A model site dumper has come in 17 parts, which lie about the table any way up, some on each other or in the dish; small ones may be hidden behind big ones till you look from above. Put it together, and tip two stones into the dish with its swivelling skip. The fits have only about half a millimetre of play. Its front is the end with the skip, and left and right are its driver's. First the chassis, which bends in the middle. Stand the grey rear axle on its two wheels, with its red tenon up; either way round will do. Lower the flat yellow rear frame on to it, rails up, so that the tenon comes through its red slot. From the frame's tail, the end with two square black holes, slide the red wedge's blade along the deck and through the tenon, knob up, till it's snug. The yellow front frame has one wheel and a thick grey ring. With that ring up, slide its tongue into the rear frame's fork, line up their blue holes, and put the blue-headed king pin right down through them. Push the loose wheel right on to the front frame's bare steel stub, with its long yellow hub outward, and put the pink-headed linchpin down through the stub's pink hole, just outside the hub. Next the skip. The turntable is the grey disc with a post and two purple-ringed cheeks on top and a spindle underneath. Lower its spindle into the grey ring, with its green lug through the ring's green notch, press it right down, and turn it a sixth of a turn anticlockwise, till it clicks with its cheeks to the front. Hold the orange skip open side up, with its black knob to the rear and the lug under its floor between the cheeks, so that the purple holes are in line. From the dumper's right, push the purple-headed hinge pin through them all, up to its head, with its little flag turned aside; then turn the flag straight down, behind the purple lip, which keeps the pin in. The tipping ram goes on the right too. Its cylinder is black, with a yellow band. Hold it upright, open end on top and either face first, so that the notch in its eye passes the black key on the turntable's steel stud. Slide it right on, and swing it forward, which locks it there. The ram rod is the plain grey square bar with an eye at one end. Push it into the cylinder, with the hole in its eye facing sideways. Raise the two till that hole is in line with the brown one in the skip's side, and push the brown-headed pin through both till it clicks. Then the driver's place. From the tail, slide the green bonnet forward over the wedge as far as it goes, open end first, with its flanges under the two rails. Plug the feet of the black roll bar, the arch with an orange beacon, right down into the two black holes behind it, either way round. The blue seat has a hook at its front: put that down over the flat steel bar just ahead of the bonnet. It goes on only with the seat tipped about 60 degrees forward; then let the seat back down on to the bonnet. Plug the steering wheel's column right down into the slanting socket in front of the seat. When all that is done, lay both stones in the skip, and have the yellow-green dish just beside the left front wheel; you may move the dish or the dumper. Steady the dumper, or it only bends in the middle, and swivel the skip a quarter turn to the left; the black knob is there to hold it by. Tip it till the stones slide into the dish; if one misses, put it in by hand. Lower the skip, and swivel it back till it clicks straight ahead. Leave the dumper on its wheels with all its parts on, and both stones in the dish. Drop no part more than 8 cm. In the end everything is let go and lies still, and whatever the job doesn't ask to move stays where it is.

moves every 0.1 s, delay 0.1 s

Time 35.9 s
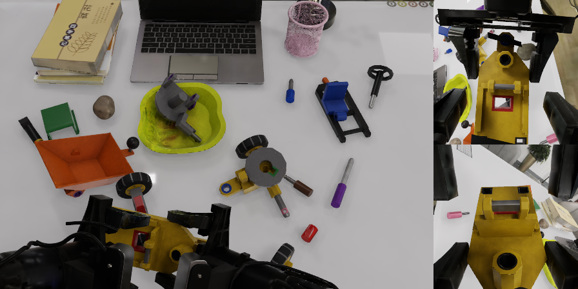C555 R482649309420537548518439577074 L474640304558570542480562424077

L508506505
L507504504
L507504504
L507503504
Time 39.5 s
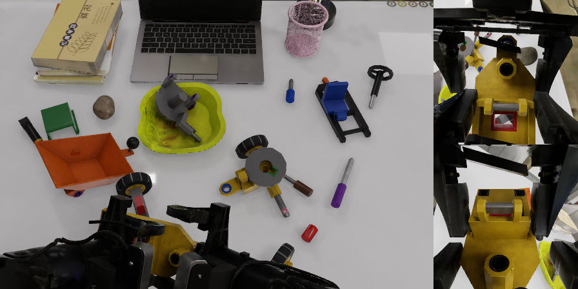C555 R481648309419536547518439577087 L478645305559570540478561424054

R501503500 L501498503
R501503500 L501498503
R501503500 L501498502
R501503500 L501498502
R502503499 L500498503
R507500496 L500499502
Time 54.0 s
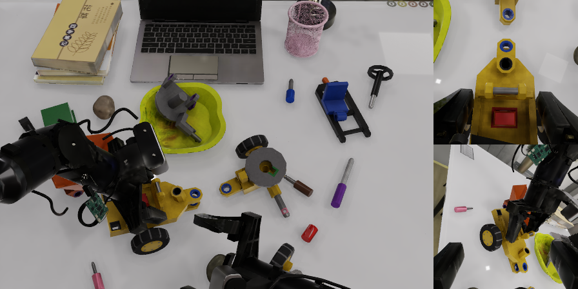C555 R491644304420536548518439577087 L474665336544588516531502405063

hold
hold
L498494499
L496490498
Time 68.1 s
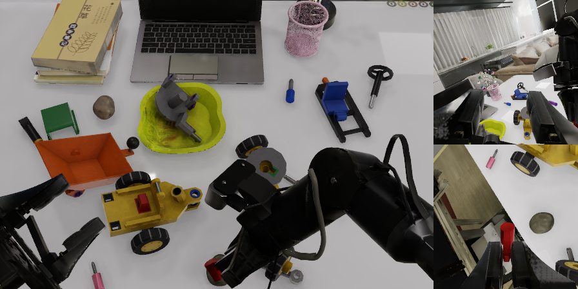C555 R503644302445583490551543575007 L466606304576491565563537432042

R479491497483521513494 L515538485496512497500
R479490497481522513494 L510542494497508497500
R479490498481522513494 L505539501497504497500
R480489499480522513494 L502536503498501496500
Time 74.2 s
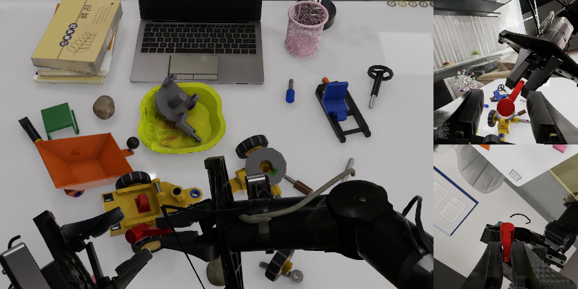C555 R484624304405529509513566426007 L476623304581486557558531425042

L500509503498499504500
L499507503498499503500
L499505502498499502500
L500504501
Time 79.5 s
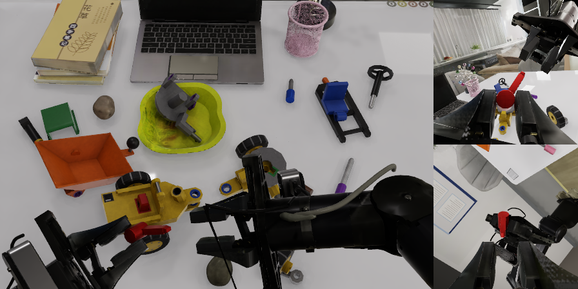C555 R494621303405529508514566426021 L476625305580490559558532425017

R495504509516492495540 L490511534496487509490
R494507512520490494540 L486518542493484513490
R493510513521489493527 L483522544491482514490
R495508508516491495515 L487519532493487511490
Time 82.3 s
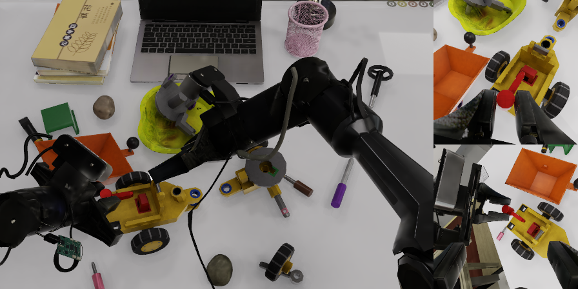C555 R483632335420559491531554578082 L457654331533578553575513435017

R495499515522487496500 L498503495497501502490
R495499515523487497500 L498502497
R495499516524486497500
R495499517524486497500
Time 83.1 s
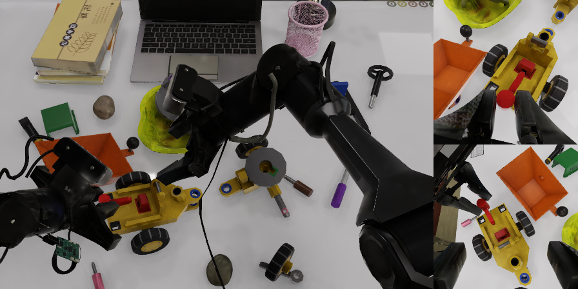C555 R481641342427568489506522597082 L457655330532580551574512434017

R498519502514487497500
R499519501512487498500
R499519499512487498500
R499515500510490498500
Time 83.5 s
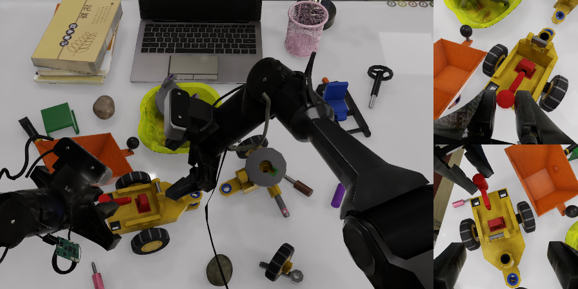C555 R481652342431571483489513599082 L457655330532580551574512434017

R499515499509490498500
R500512499509491499500
R500510499509492499500
R500508499508493499500
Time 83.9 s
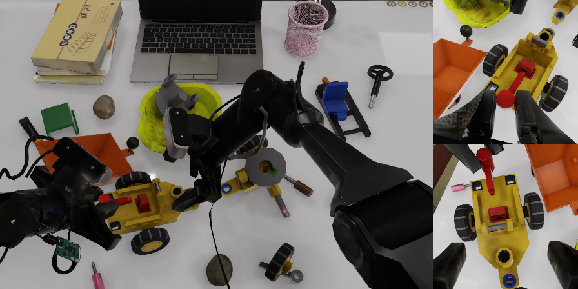C555 R482659341434572478478509597082 L457655330532580551574512434017

R499505499508494499500
R499504499507494499500
R499502500507495499500
R500501500506496499500
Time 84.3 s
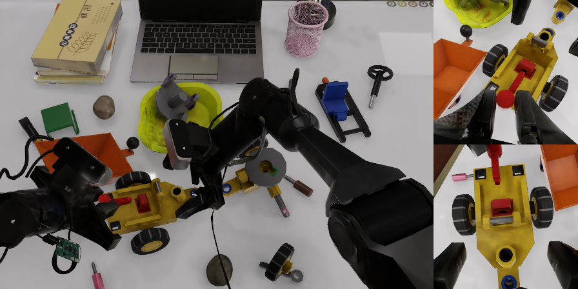C555 R482664340436573476471506596082 L457655330532580551574512434017

R500500500506496499500
R500500499506496499500
R500499499506496499500
R500497500505497499500
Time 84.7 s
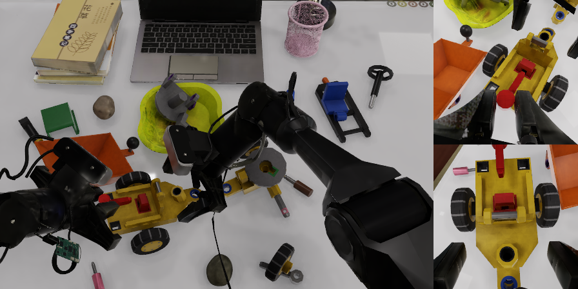C555 R482667339437573475468505594082 L457655330532580551574512434017

R499494501505498499500
R499493501505499499500
R499491501505499499500
R499491501505499499500
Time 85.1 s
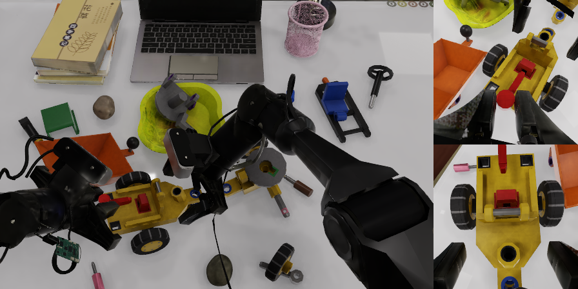C555 R482668339437574474466505594082 L457655330532580551574512434017

R499491501505499499500
R500491501504500500500
R500493501
R500497501
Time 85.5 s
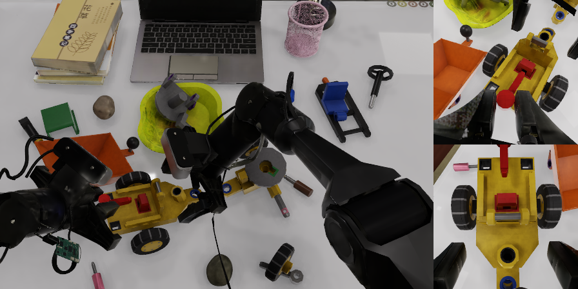C555 R482666339438575477465501594082 L457655330532580551574512434017

hold
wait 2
R498503499
R495506498
R493508497499499500500
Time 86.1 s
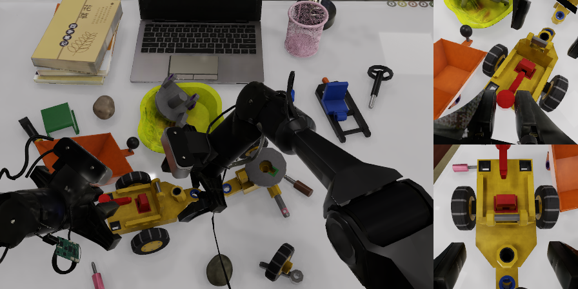C555 R482666339438575477466500594082 L457655330532580551574512434017

R492509497
R492510497
R493510498
R493509499
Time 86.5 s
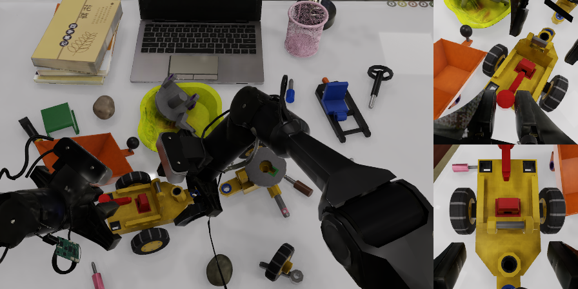C555 R480667338439575477465500594082 L457655330532580551574512434017

R493509498
R493509498
R494508498
R496506499
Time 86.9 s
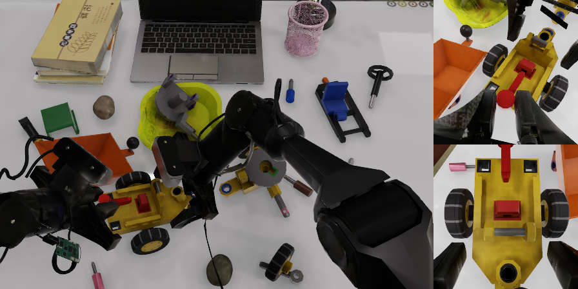C555 R478669338439576477464500593082 L457655330532580551574512434017

R497505499
R498504499
R498504499498501501494
R498504499498501501494
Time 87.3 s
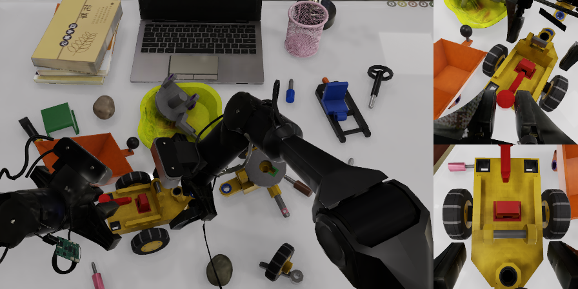C555 R478670338439576477464500593081 L457655330532580551574512434017

R498503499498500501488
R499502500499500501488
R500500500500500500488
R500500499500500500494
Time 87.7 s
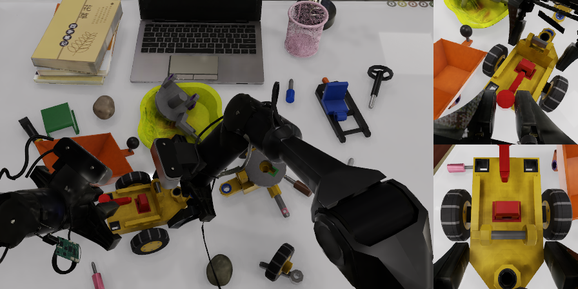C555 R477670338438575476465501594074 L457655330532580551574512434017

R500500500499500500494
R500501500500500500494
R500500500500500500504
R499500499
R500500500
L501503500499500500490
L501506501
L502509502498500501490
L502511502
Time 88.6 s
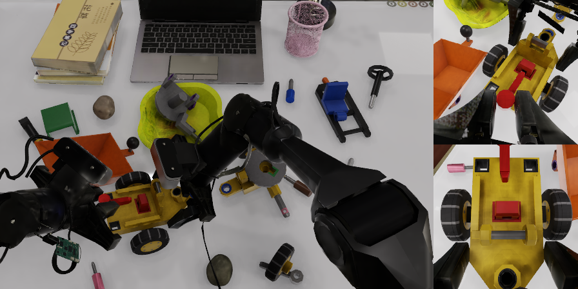C555 R477670338438575476465501594074 L457655330532580551574512434017

L503513502
L502511502
L503512501498500500490
L503513500
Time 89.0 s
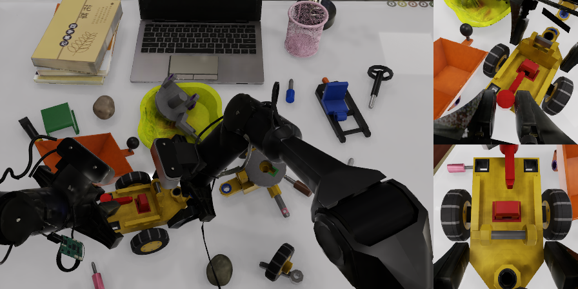C555 R477670338438575476465501594074 L457657331531580551575512435017

L503512499
L503511498
L502510497
L502509497
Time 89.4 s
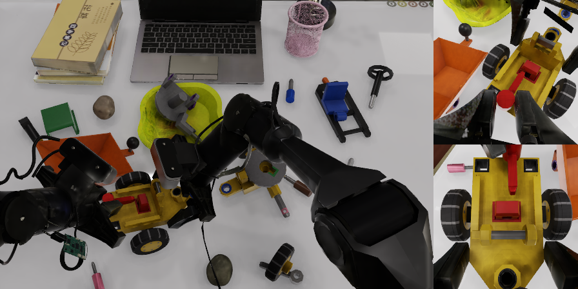C555 R477670338438575476465501594074 L457659332531580551575512435017

L501508496
L501508496
L501508496
L501506497
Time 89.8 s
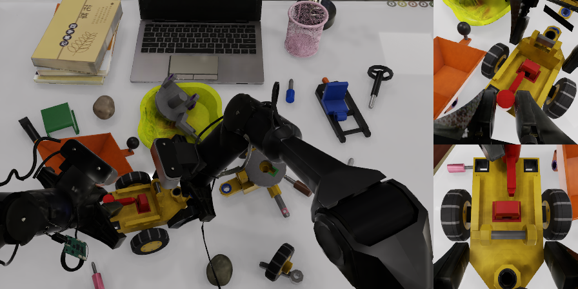C555 R477670338438575476465501594074 L457660331531581550575512434017

L501504498
hold
hold
hold
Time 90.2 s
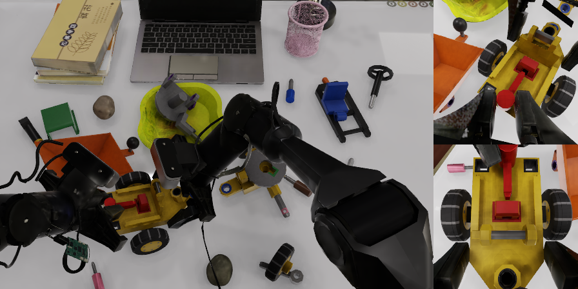C555 R477670338438575476465501594074 L457661331531581549574511434017

hold
hold
L501500500499500499490
L501501499
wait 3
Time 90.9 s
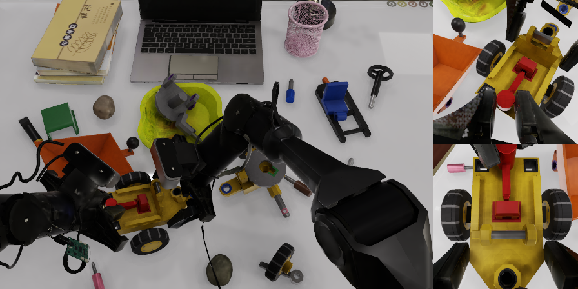C555 R477670338438575476465501594074 L458661331532581549574510434017

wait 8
L500500500499500499490
L500500500
L500501500
hold
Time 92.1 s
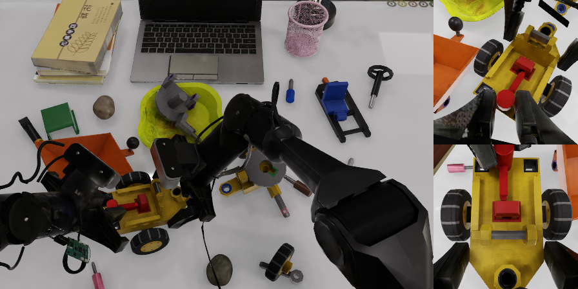C555 R477670338438575476465501594074 L458661330533581548574509434017

hold
hold
hold
hold
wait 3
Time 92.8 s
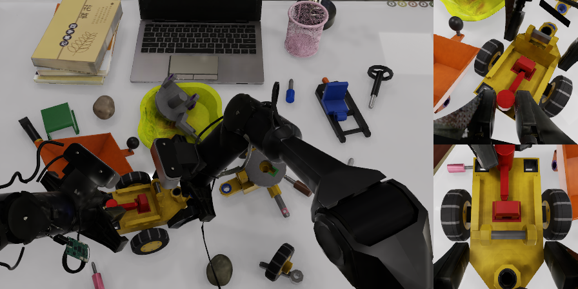C555 R477670338438575476465501594074 L458661330533582548574509434017

hold
L499499500499499500490
L499499501
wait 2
L500499501
hold
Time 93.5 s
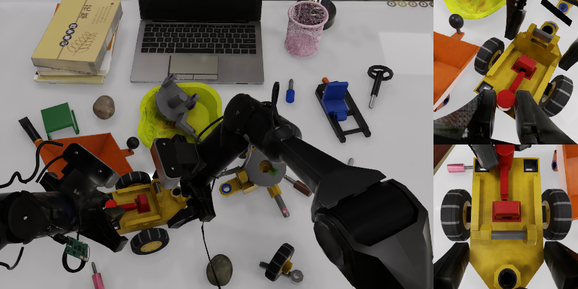C555 R477670338438575476465501594074 L458662330533582547575508434017

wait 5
L500500501
L500500501
L502501502
L503501502
L505501502
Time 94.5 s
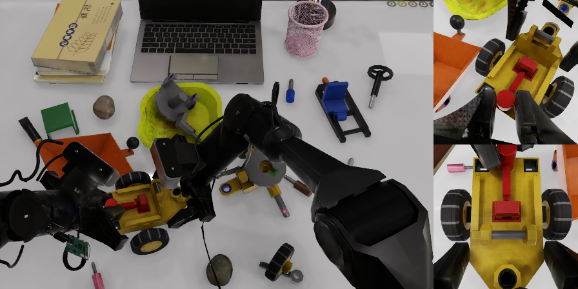C555 R477670338438575476465501594074 L458662331532582547575508435017

L507501502
L507501502
L508501501501501499490
L507501501
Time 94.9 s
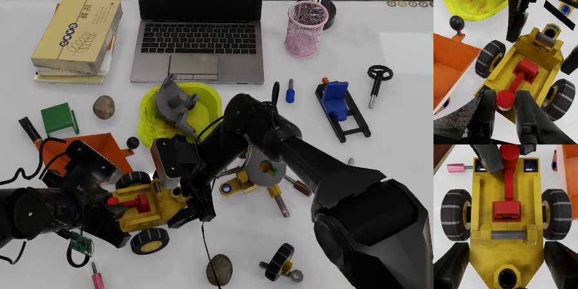C555 R477670338438575476465501594074 L459662331532582547576508435017

L506501501
L505501501
L504501501
L504500501
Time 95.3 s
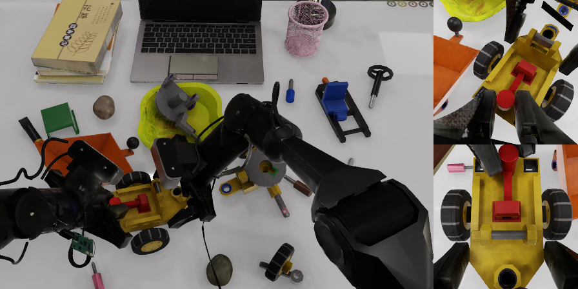C555 R478670338438575476465501594074 L459662331533582547575508434017

L503500501
L502500501
hold
hold
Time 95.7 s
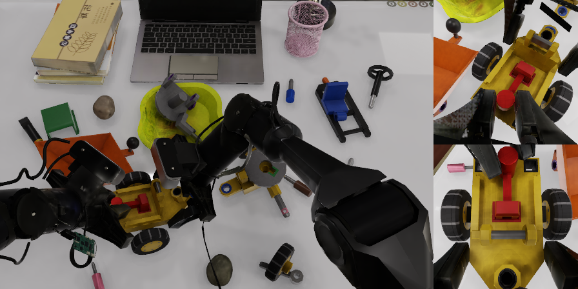C555 R478670338438575476465501594074 L460662332533582547575508434017

L504500501502500499490
L506501501504501499490
L507501501504501498490
L509501502502500497490
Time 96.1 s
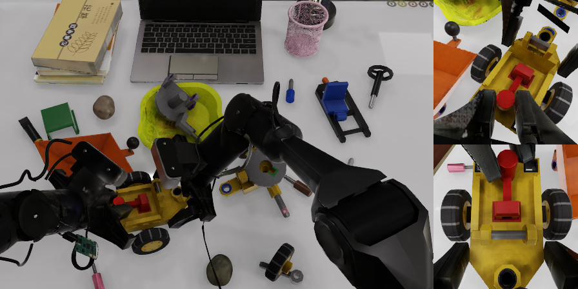C555 R478670338438575476465501594074 L461662332534581549574509433017

L510502502501499496490
R497501499 L511503502501499496490
R496501498 L511503502501499495490
R496500498 L508503501500499496490
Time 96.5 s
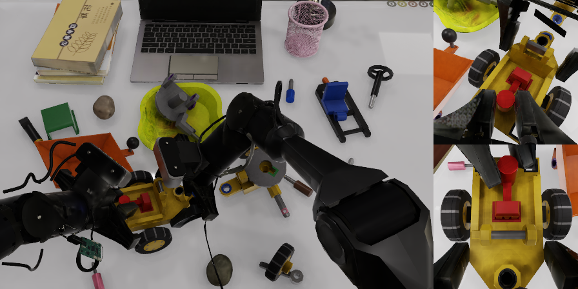C555 R478670338438575476465501594074 L463663333536578551574509433017

R496500498 L506502500
R496501498 L504502500
R495501498 L504502499
R495501498 L503502499
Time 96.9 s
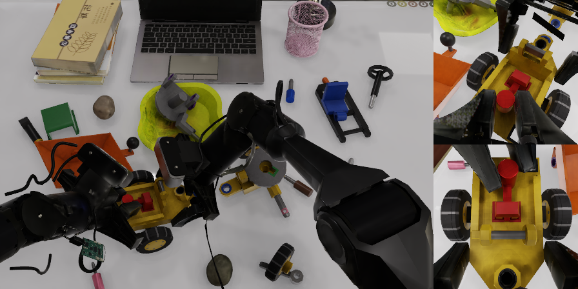C555 R479670338438575476465501594074 L464663333538577552574509433017

R495501498 L503502499
R495500498 L503502499
R495501498 L503502499
R495501497 L503502499
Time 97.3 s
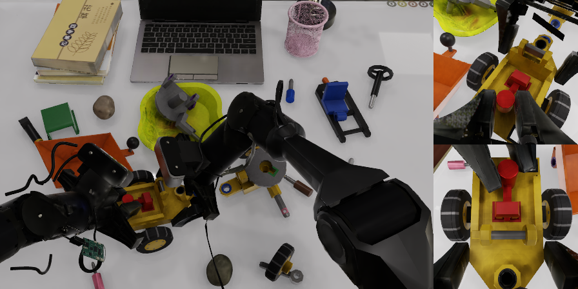C555 R479670338438575476465501594074 L464663333538577552574509433017

R495501497 L503502499
R495501497 L503502499
R495500498 L503502499
R495501498 L503502499
R495500498 L503502499
R496500498 L502501499
R496500498 L502501499
R497500499 L502500499499500499490
R498501499
R499500499 L501500499
R500500500 L501499499500500499490
L501499499500500499514
L500498499500500499510
